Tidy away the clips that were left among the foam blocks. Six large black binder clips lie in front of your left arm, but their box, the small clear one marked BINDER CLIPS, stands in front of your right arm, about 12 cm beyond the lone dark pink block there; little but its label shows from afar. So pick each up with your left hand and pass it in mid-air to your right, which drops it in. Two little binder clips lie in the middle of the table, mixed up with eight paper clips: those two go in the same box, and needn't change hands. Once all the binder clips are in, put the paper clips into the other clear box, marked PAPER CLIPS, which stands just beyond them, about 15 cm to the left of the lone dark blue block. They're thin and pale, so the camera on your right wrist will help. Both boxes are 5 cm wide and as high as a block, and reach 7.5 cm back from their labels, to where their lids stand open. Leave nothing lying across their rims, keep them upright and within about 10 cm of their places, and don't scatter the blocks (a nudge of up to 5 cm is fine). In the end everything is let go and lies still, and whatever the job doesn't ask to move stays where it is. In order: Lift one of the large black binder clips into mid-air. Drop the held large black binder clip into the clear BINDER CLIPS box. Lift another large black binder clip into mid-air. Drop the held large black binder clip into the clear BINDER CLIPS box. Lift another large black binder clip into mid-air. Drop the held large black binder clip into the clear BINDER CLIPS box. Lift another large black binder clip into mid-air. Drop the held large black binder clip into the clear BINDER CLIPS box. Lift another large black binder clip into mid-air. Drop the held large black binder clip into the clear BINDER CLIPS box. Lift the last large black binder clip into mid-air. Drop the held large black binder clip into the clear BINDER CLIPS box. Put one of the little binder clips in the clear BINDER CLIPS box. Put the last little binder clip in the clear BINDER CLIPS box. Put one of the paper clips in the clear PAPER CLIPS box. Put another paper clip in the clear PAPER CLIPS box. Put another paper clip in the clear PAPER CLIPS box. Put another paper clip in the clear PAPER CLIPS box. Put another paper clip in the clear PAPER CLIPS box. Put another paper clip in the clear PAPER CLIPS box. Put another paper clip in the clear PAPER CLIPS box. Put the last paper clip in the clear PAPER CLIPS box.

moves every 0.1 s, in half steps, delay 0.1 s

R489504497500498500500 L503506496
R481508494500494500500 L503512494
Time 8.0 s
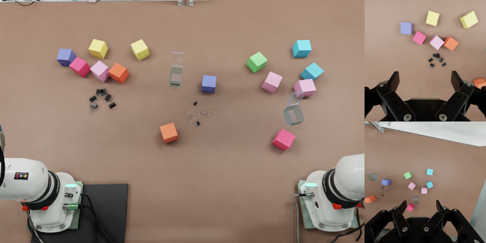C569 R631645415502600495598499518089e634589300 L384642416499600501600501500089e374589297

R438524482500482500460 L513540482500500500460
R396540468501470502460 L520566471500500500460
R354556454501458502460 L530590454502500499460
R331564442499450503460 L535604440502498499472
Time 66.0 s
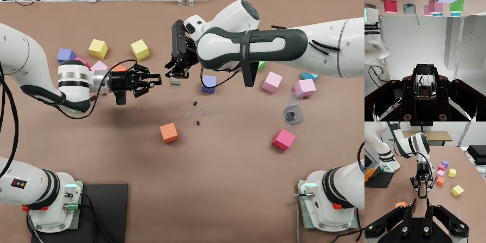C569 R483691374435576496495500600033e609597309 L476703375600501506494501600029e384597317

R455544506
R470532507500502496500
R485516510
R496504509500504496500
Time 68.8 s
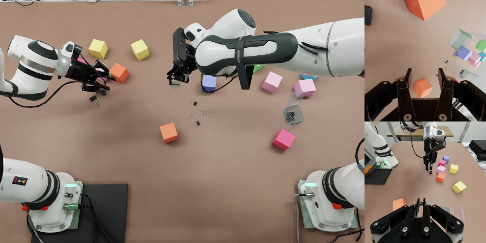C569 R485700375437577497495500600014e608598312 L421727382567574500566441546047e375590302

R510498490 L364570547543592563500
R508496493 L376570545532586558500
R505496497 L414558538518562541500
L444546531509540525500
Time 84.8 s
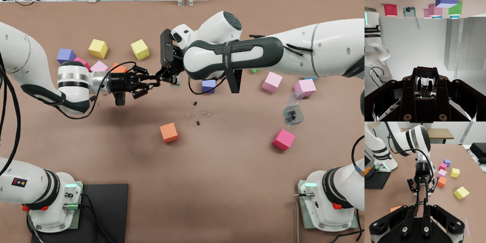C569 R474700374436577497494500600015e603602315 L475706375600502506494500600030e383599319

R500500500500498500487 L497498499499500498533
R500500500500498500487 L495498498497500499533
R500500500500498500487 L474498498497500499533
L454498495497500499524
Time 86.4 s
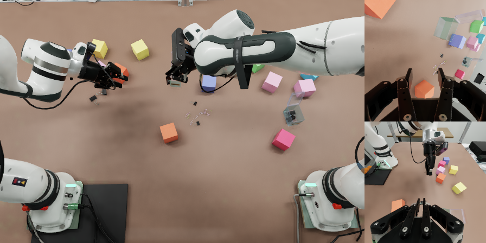C569 R484700375436577497494500600013e608599313 L434726383568573502573432506042e378590303

R521492484 L401542511579622573500
R517492489 L401540515568628575500
R510494492 L401542515553634571500
R503498496 L402546517543638570500
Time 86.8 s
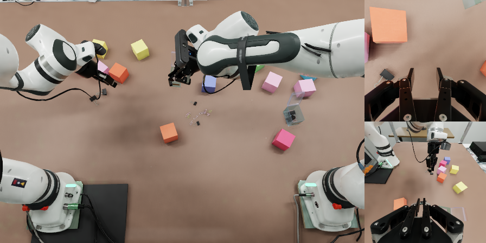C569 R487699373436577496493499600013e609597311 L418733385534594499571474435041e379591303

L414546517526624561500
R495504503 L424544519517610552500
R494502506 L448528517508574536500
R494502506 L471514518504546520500
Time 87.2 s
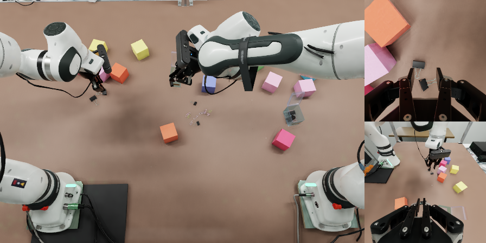C569 R487699373436577496493499600013e610597310 L406740386504600498526497404041e380592306

R493502504 L486502517503524510500
R493502504 L490496515503512505500
R493502504 L489494513503506505500
R493502504 L490494510503504505500
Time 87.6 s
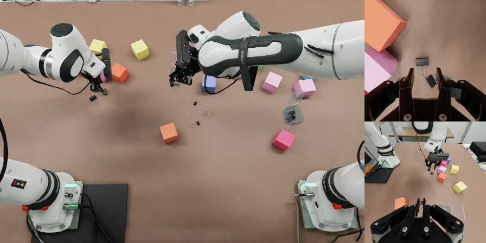C569 R487699373436577496494499600013e610597310 L406741387502600498518498402041e380593308

R493502504 L490494510503504505500
R493502504 L493494508
R493502504 L496496505
R493502504
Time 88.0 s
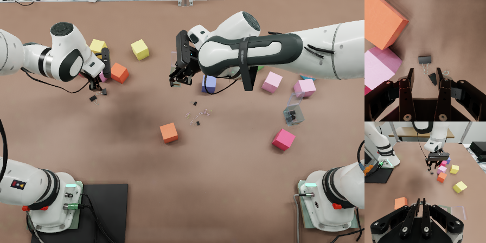C569 R487699373436577496494499600013e610597310 L405741388500600500515500401041e380593308

R493500504
R495500503
hold
hold
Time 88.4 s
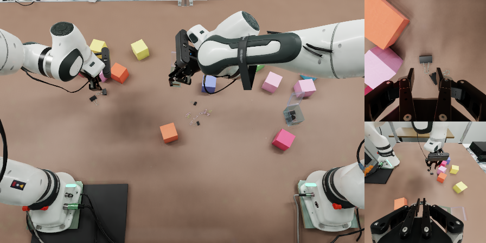C569 R487699373436577496494500600013e610597311 L404741389500600500516500401041e380593308

hold
hold
R511502496498502496490 L501504497
R522504495494506494490 L504510498500496500500
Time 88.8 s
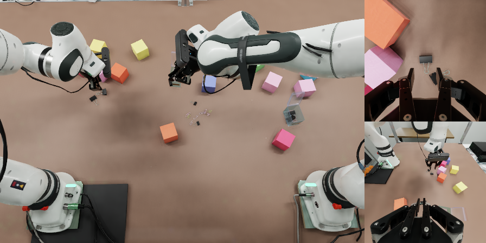C569 R486699373436576496494500600013e610597311 L404741389500600500516500401041e380593308

R571516488485516481490 L504534498500494500500
R618526483475528470490 L506556499500492500500
R675536478467540456490 L505576502
R711534469465548448490 L505588504
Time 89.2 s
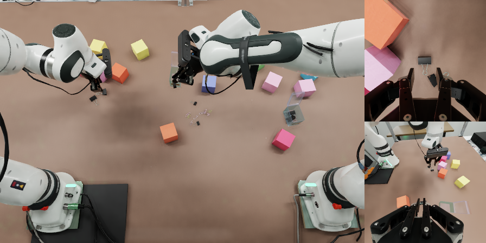C569 R495704373442581492502511599013e612596309 L405745388499600499520499402041e381594311

R730530461467554443490 L503574505
R737526457470558441490 L502556508
R737528455475560441490 L501530511
R735530454477560442490 L502512512
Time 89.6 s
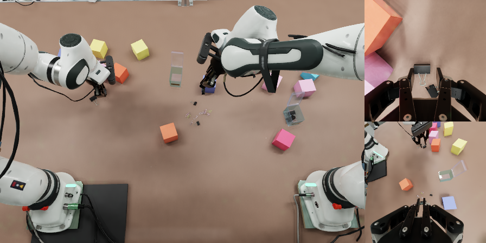C569 R524710369464592488531525592013e618591301 L405755387499600498520498402041e383598318

R733532455481562440490 L502506512
R730532459484564441490 L503508510
R729532460489564442490 L502512508
R726530459493564445490 L501514506504502498500
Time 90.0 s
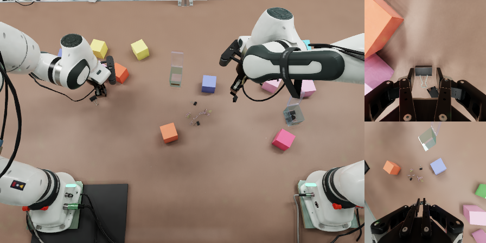C569 R555717365488598483562521575013e623588294 L405755387499600498520499402041e383598319

R723530458496564455490 L501514506
R721528459500566463490 L501512506
R723528458504566473490 L501510506
R724526455506566478490 L499508507
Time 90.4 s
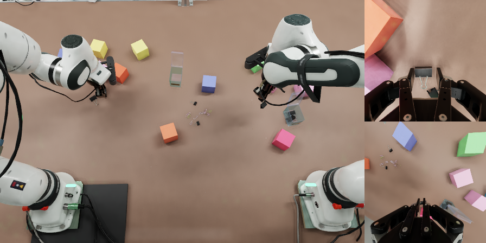C569 R584723361500598479585511552013e627587288 L405756388499600499520499402041e384599320

R709524457510562481490 L500506504
R691522457511558483490 L499504503
R637512464510544485490 L498502501500500500460
R593504470509530488490 L498500501500498500460
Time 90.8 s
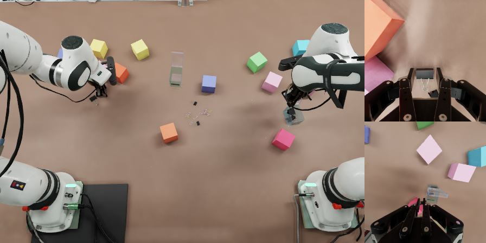C569 R612728357501598479596505526013e631586282 L405757388500600500520500402041e384599320

R550498479509518491490 L498498501500498500460
R530494484510510492490 L498496501500498500472
R522492486508508493490 L498474501500498500472
R522492486508506493490 L498452501500498500472
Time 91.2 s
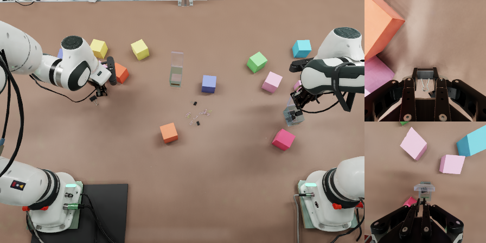C569 R616729357501598480598504522013e631586280 L405757388500600500520500402029e384599320

R521492484508506493490 L499414498
R521492484508506493490 L499380494
R517490486506506494490 L498378488
R511490492505504497490 L499390485
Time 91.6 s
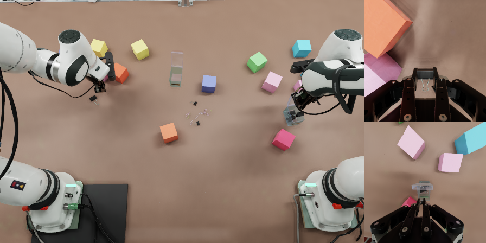C569 R618729355502598481598501519013e632586278 L405746391499600501521501402029e382596314

R504490498 L500426479
R499494503 L501462477
R496498505 L502486474
R495502503 L504496473
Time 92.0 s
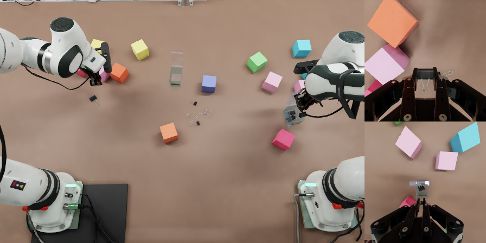C569 R619728354503599484598500518013e632586274 L405738392499600502521502402029e380592307

R496504502 L503496476
R497504504 L504494477
R499504503 L503492480
R499504503 L501490486
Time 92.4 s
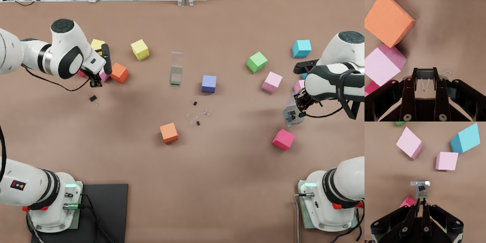C569 R618728354503599484598500518013e632586274 L405738389499600500521500402029e380592306

R499504503 L500488491
R499504503 L498490496
R497504504 L499494498
R497504504
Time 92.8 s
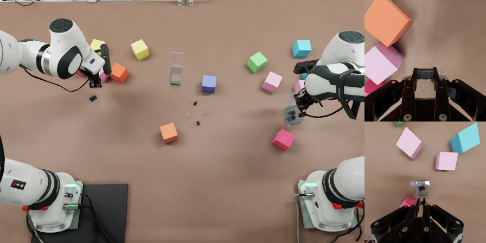C569 R618728354503599484598500518013e632586274 L405737388500600500521500402029e380591305

R497504504
R497502504 L501504502
R498500505 L501504502
R498500505 L501504502
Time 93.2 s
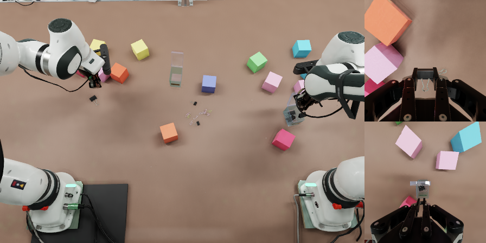C569 R618728354503598483598500518013e632586275 L405736388500600500521500402029e379591304

R499498503 L501504502
R501500502 L501504502
R500500500 L501504502
L501504502
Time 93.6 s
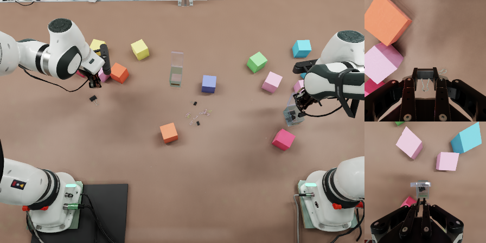C569 R618728355503598483598501518013e632586276 L405737388500600500521500402029e379591304

L501504502
R502504499 L501504502
R502510499 L501504502
R502530499 L501504502
R502548499 L502504504
R503564496 L502502504
R502574492 L502502504
R503562489 L506498503501494497490
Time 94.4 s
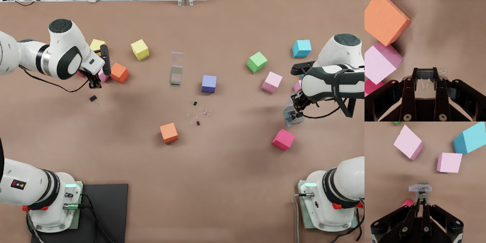C569 R618735356502599483598501519013e631586283 L405737388500600499521499402029e380591305

R503546489 L511494503501488497490
R504524491501502497490 L531482499502460495490
R506508494 L552470495500434491490
R504498495 L576452488498404488490
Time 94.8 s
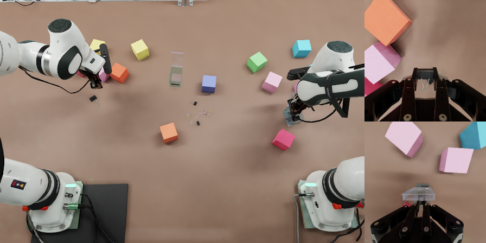C569 R618741355503598482598501519013e631587290 L408737387503600499536498407029e380591304

R504496495 L592438484497386486490
R504496495 L598428479491374484490
R504496495 L599424473489370483490
R503480494502500499515 L596422471483368482490
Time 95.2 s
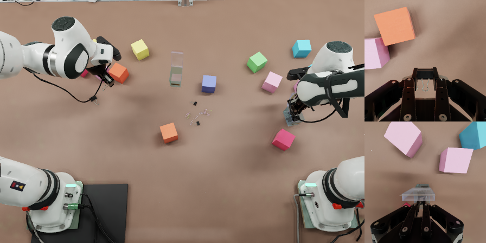C569 R618741356503598482598500519013e631587290 L422730386512599500582490444029e381590300

R503462494502498499515 L593424470481368481490
R493432495502494499515 L593426470476368481490
R484402495500492500508 L593426470472368481490
R436394503502478504500 L594428472467370481490
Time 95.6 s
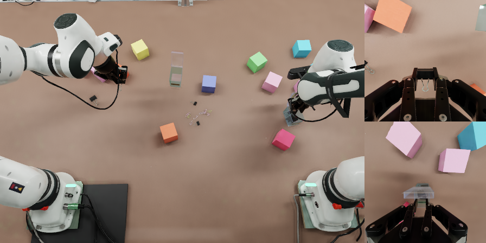C569 R618737356504598482598500520028e631587286 L437721382522598502597478510029e381588294

R391398509501464506500 L594428472464370481490
R343412513500450512500 L595428473462372480490
R313426513496444514500 L597428472459372479490
R302434517493440517505 L596428471455374479490
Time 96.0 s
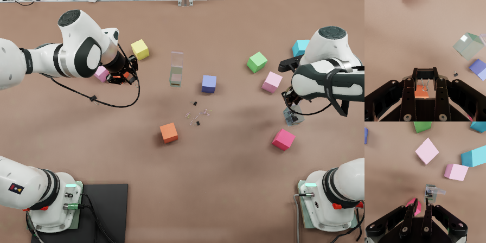C569 R600723359507599486592499538028e630586278 L452713379532595502566477572029e382588290

R299440521491440521505 L596428471453376480490
R299448523491440530505 L583434473456390483490
R296454527492440539500 L572440477459406484490
R296456527495440546500 L547456481471434489490
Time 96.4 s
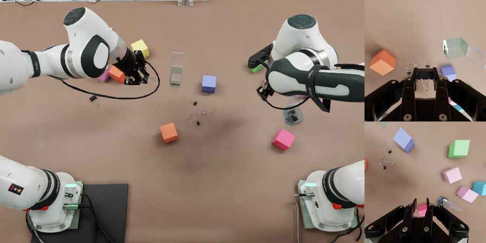C569 R572713362500599489576507564033e628587281 L465705376540592503512492599029e382587288

R297454529501440552500 L527468487480458493490
R295452530507440555500 L511478492489478497490
R295450530512440555500 L505480493493488499490
R293448529516442555500 L505482493495492498490
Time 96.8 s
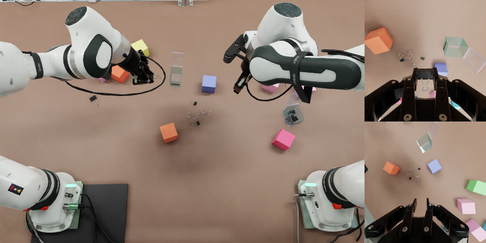C569 R543705366479597491551519584033e624587288 L468703375542591503497498600029e382587287

R291448530521442555500 L505482493496494500490
R291448530525444555500 L505482493496494500490
R292450532527446554500 L502484492
R299452532529448553500 L501488493
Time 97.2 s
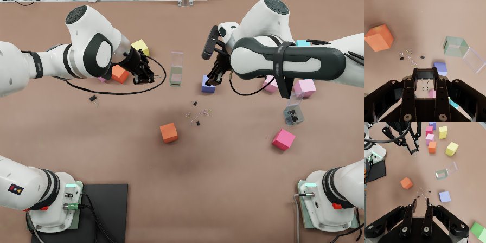C569 R514696370456590496521514597033e619589295 L469701375542591502495500600029e382587286

R304454534530452550500 L497494495
R344466531524462539500 L495500498
R382476526518474529500 L494504501
R425488518509484520500 L492506502
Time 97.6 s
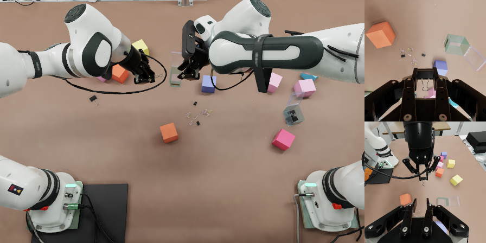C569 R491690373440580498499502600033e614593303 L470700374543590502494501600029e382587285

R457492512503490514500 L494506501
R473494508501494511500 L496506500
R480494504500496509500 L497506499
R481494503499496507500 L497504499
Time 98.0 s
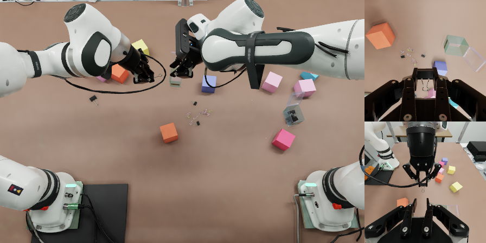C569 R488689375438579498496500600033e612594306 L469700374542591502494500600029e382587285

R483496502499496507500 L498504501
R486498503498496505500
R488502502
R492502502
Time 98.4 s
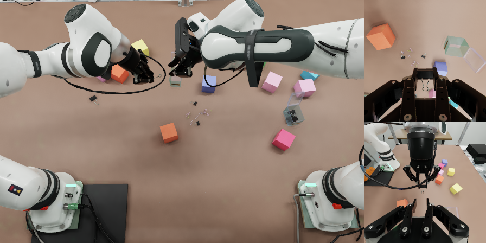C569 R486689375436577497495500600033e611595306 L469700374542591502494501600029e382587285

R496502500
hold
R503498496
R503498496
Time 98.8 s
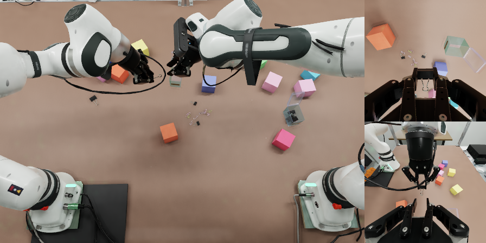C569 R486689375436576497495500600033e611595308 L469700374542591502494501600029e382587285

R504498495
R504498495
R504498498
R504498498
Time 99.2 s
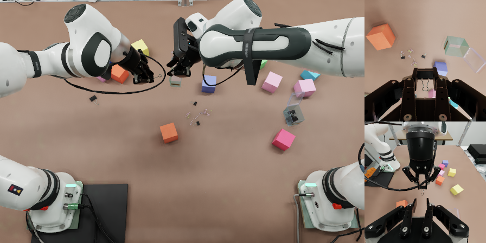C569 R485689375436577496494500600033e610596308 L469700374542591502494501600029e382587285

R504498498
R504498498
R499502498
R495506498
R477522496
R460540497
R444556498
R432566505
R440560510
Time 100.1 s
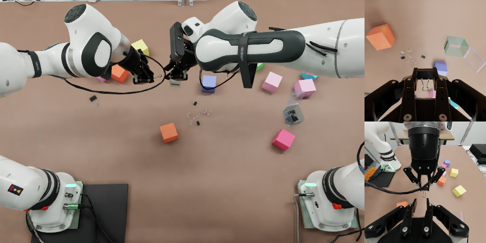C569 R481694372436576495493501600033e608597310 L469701374542591502494500600029e382587286

R453546514502506499500
R469530519502506499500
R482516517501506497500
R490508515501506497500
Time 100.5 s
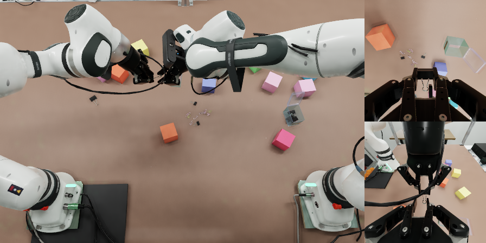C569 R476699373435576495493501600033e604601314 L469701375542591502494500600029e382587286

R493506513501506497500
R494508510503504496500 L502498499502502499490
R494510510503504496500
R494510510504502498467
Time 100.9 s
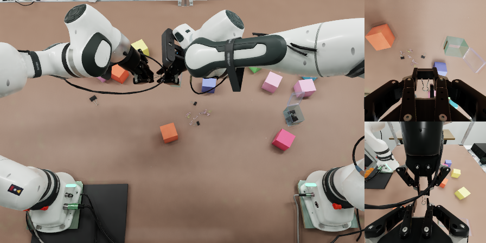C569 R475698373435576496494501600033e604601314 L469701375542591502494500600029e382587286

R495508507504500498467
R497506506502500499467
R498504501500500500482
R498502496500500500486 L499498498499500498533
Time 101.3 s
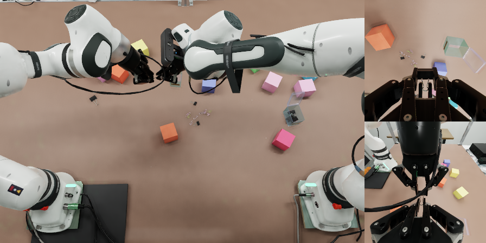C569 R475699375436577497494499600014e603602315 L469701375542591502494500600029e382587286

R498502496500500500486 L497496499499498498533
R498502496500500500486 L476496497499498498533
L457496496499498498525
R511498503 L423506497501504502514
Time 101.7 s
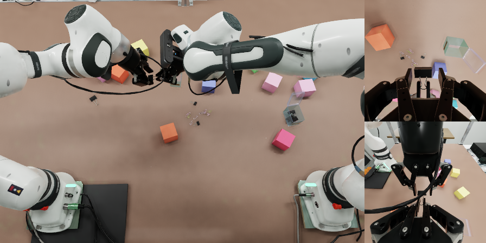C569 R474700373436577497494500600014e603602315 L468701375542591503494500600061e381587285

R523494504 L395514491505510504500
R547494502 L367538490508526511500
R569494497 L351556490512540518500
R579494491 L342572490514550526500
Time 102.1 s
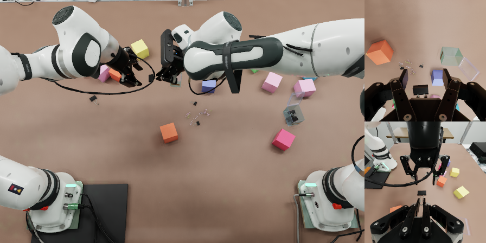C569 R475700375436577497495500600014e603602315 L455705377539592503502495600063e380587284

R583490482 L340582494514556529500
R569486476 L341584498514560529500
R553484471 L344588503512562530500
R538486470 L347594508512562530484
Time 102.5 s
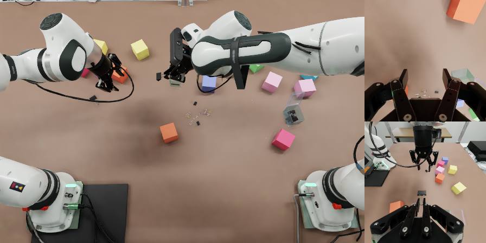C569 R482701377436577498497500600014e606600314 L432717377526597502532490594063e378587285

R530488472 L348600510509562529484
R528490476 L351602511505564529484
R527490478 L351600511502564529500
R527490483 L375586509500552525500
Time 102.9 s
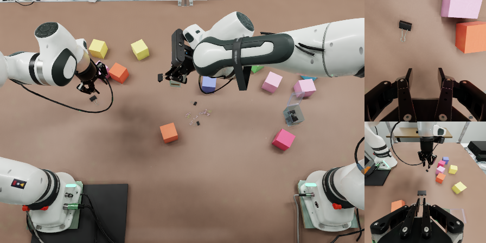C569 R484701375436576498496500600014e608599312 L407732379509600501566494575047e377588293

R522490486 L399570507499542519500
R513492491 L436546500500528512500
R504496495 L465526499498516505500
L480510497499508503500
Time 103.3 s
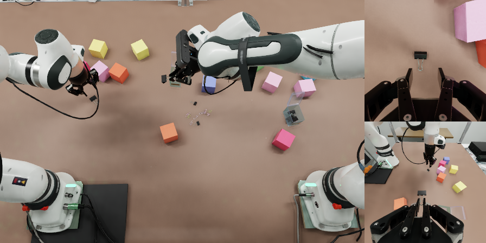C569 R487699373436577497494499600014e610597310 L396740380501600500578499563047e377590301

R495504503 L485504497
R493504504 L486502499
R493504504 L486502499
R493504504 L487502498
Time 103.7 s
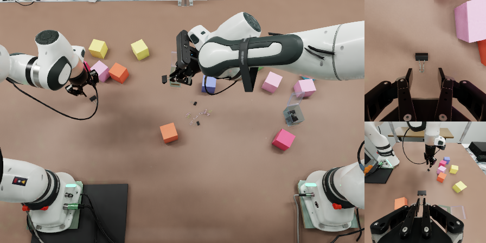C569 R488699373436577497494499600014e610596309 L395740380501600500579500561047e377590301

R493504504 L489502497
R493504504 L494502497
R493504504 L498502496
R493502504 L502502495
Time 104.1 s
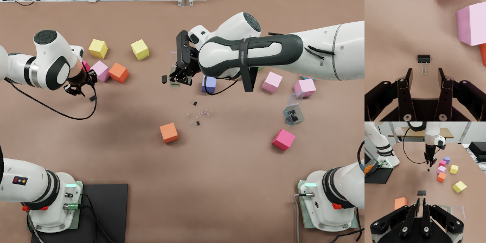C569 R488699373436577497494499600014e610596310 L394741380500600500579500561047e377590301

R493502504 L503500496
R494500506
R494498506
R494498506
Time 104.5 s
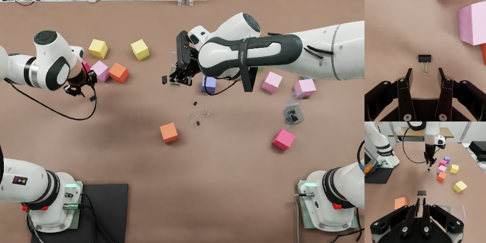C569 R487700373436577497494499600014e610597310 L394741380500600500579500561047e377590301

R495498503
R496498502
hold
hold
